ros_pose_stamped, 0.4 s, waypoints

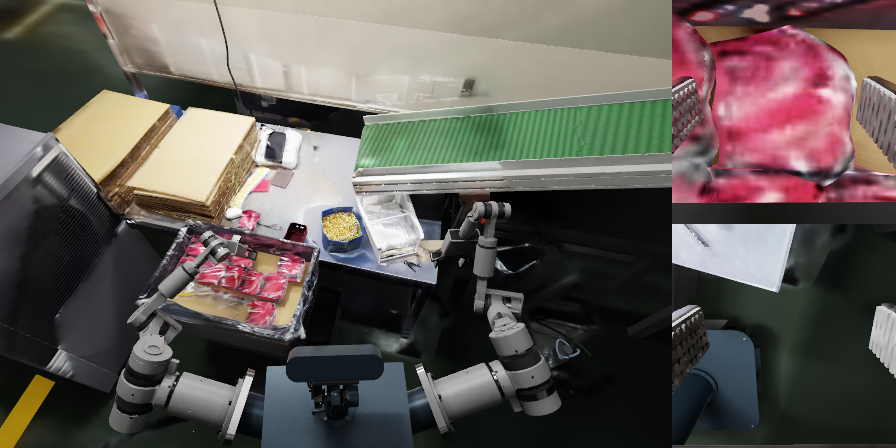R 455 -403 130, 0 3 -100, 1 -100 -3, 81. L 563 343 55, 35 -9 -93, -26 -96 0, 79. Camera -156 -6 1311, 56 -1 -83, -3 -100 -1
right_pose: {position: {x: 0.4549, y: -0.4032, z: 0.1304}, orientation: {x: -1.000, y: -0.006, z: 0.001, w: 0.015}}
right_gripper: {position: 0.0806}
left_pose: {position: {x: 0.5631, y: 0.3428, z: 0.0552}, orientation: {x: 0.974, y: -0.131, z: 0.181, w: 0.023}}
left_gripper: {position: 0.0791}

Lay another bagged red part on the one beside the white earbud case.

right_pose: {position: {x: 0.4547, y: -0.4031, z: 0.1302}, orientation: {x: -1.000, y: -0.007, z: 0.001, w: 0.015}}
left_pose: {position: {x: 0.5652, y: 0.3401, z: 0.0257}, orientation: {x: 0.973, y: -0.135, z: 0.184, w: 0.025}}
left_gripper: {position: 0.0806}
